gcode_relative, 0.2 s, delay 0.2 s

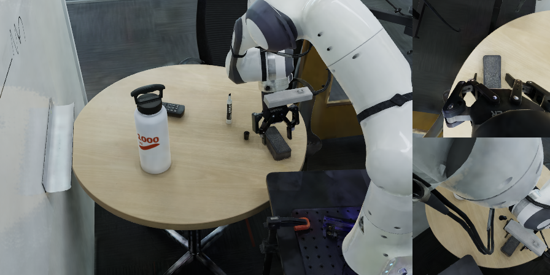R 481 127 24, -34 -9 -93, -24 97 0, 80. Camera -588 398 1010, 74 -4 -67, -6 -100 -1

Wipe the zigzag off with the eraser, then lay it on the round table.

G91 G1 X-0.2 Y0.4 Z0.4 A0.0 B0.0 C0.0 S79.9
